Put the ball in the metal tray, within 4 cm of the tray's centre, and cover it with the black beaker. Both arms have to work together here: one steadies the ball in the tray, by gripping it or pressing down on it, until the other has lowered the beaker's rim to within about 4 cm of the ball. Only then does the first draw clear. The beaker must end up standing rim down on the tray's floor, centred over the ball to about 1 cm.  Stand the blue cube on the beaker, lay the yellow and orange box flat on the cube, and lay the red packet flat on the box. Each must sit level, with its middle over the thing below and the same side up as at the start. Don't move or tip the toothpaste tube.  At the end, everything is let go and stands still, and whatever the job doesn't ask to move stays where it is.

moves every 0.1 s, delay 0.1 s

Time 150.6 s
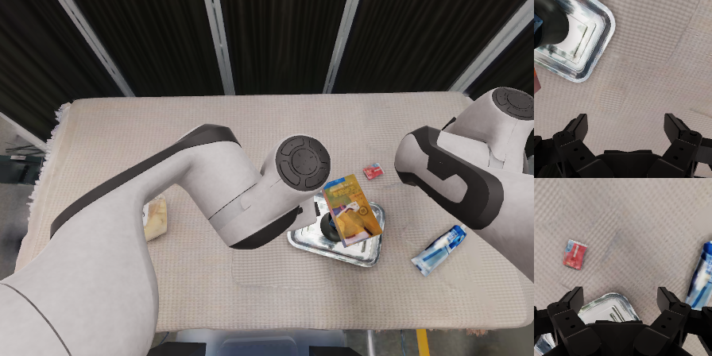C569 R587682319500600500565500424078e555555224 L497663308491596525404498473085e432550214

R471560561500526500483 L449495461
R479556550500521500492 L467496473
R485552540500517499500 L481497482
R494536529500511499500 L491498490
R500521520500507499500 L495500495
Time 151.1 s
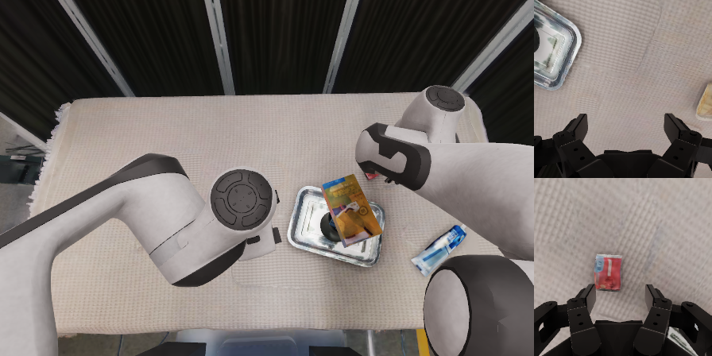C569 R576701334500600499544499410056e555566243 L482661298492596525404499473085e418548203

R503509515501505499500 L496501497
R504503512501503499500 L496501498
R503502510501503499500 L497500498
R503503509 L498499498
R502504507 L499499498
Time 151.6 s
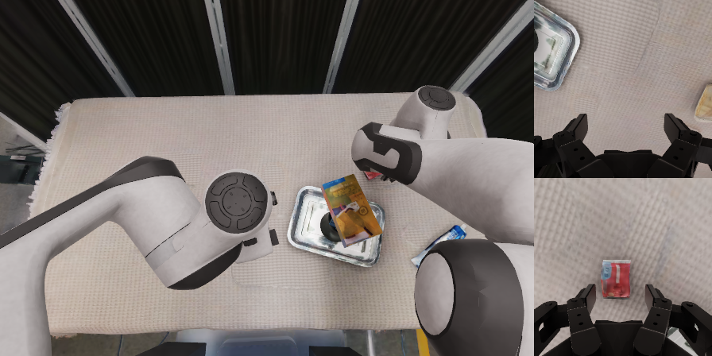C569 R576704337500600499541500409056e556569247 L481661298493597525404500473085e417548202

R501505505
R500504502
R500502501
hold
hold
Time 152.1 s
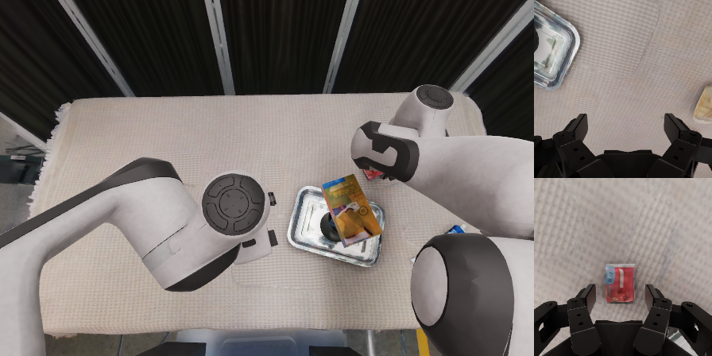C569 R576705338500600499539499408056e556571248 L481661297493597525404500472085e416548202

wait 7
R500505500500499500500
R500511502500498500500
R500516503
R500520504500497500500
R500519504500497500500
R500517504500497500500
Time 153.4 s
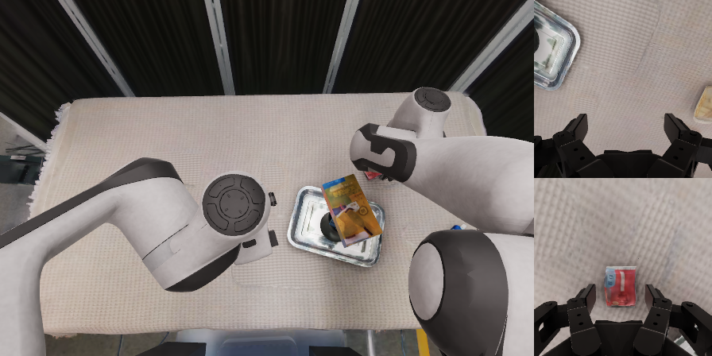C569 R577708338500600500539500408056e556572249 L481661297493597525404501472085e416548202

R500513504500497500500
R500511504500497500500
R500509504
R500508504
R500507504500497500493
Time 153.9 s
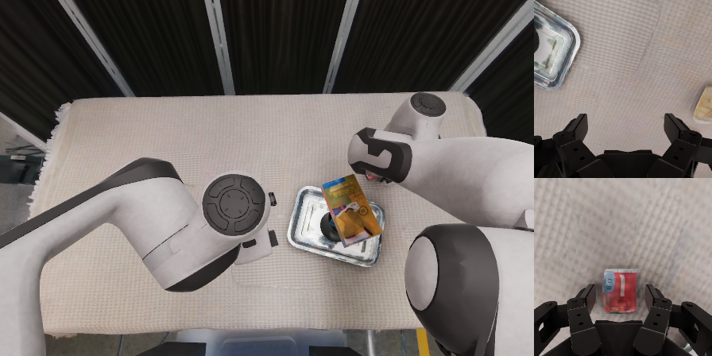C569 R576711338501600500540499408056e556574251 L481661297493597525404501472085e416548202

R501506503500497500493
R501506503500497500489
R501505503500498500495
R501505503500498500460
R501504503500498500460
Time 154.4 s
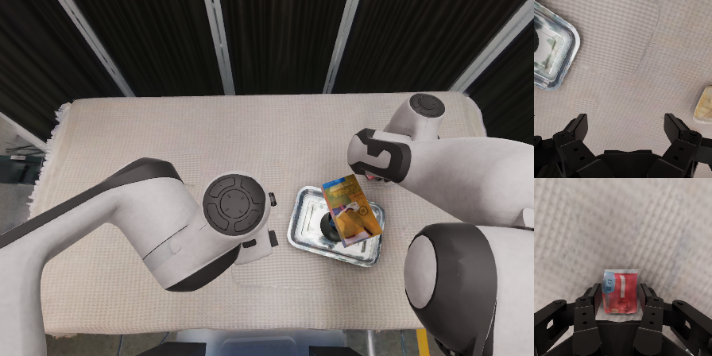C569 R576712338501600500540500408044e556574251 L481661297493597525404500472085e416548202

R501504503500498500460
R501503502500498500461
R501503502500498500463
R501502502500498500463
R501502502500498500463
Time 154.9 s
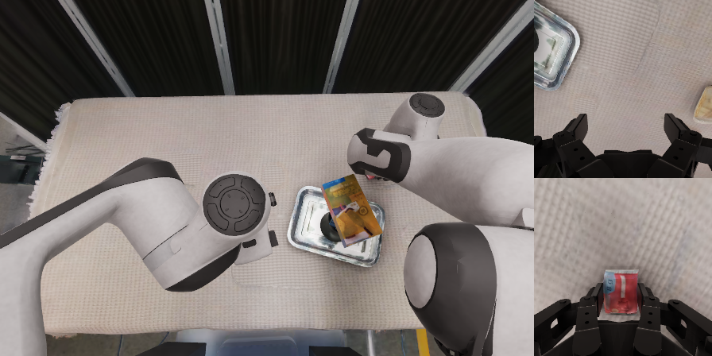C569 R576712339501600500541500409037e556574251 L481661297493597525404500472085e416548202

R501501502
R501487502500495500490
R501473502500491500490
R500450500499485501490
R499430496499481501490
R495415489498477501490
R492408482498475501490
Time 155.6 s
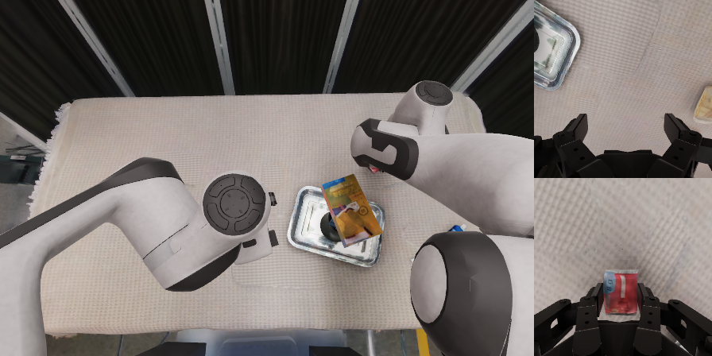C569 R577701342501600502554501416037e556570247 L481661297493597525404500472085e416548202

R483411469497472501490
R477417457497471501490
R468429443497470500490
R462439433497470500490
R457449425497470500490
